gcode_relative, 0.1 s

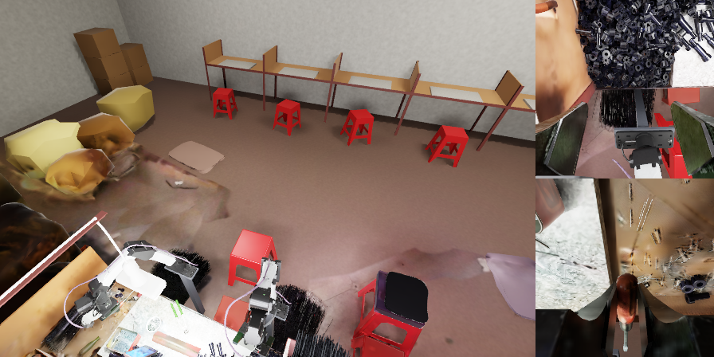R 361 -451 71, 20 0 -98, -5 -100 -1, 20. L 279 351 310, 51 1 -86, -3 -100 -3, 87. Camera 534 513 1500, -69 -28 -67, -38 93 0

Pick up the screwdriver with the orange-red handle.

T1 G91 G1 X-0.5 Y7.0 Z-1.9 A-0.2 B0.2 C-1.0 S0.0
